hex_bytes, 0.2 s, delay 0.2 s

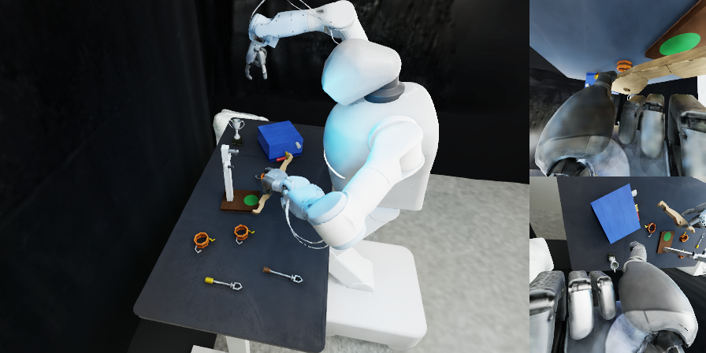R -18 623 1391, 41 90 -10, 58 -35 -74, 95, tips -67 -39 198, -70 -150 199, -27 -76 98, -7 -80 92, 11 -87 83. L 37 869 923, -15 84 52, -84 -39 37, 49, tips -52 68 199, -53 129 200, -22 76 100, -3 78 94, 16 85 83. Camera 973, 0 67 74, 100 0 0

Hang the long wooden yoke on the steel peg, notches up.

8008008008008008000008008008008008008008008008008008008008008008008898557C87B485C805FAD800800800800800800800800800800800800800800800
